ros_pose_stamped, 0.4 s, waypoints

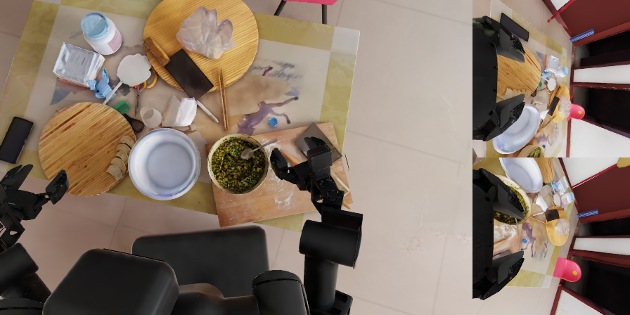R 375 -339 266, 79 21 -58, 24 -97 -2, 82. L 371 338 273, 79 -21 -58, -26 -96 -1, 82. Camera 193 -167 1152, 17 -2 -99, -10 -100 0
right_pose: {position: {x: 0.3753, y: -0.3386, z: 0.2659}, orientation: {x: -0.883, y: -0.105, z: -0.452, w: 0.066}}
right_gripper: {position: 0.0824}
left_pose: {position: {x: 0.3709, y: 0.3380, z: 0.2731}, orientation: {x: 0.879, y: -0.121, z: 0.457, w: 0.056}}
left_gripper: {position: 0.0824}

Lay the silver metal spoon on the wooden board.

right_pose: {position: {x: 0.3799, y: -0.3354, z: 0.2580}, orientation: {x: -0.883, y: -0.200, z: -0.419, w: 0.064}}
right_gripper: {position: 0.0758}
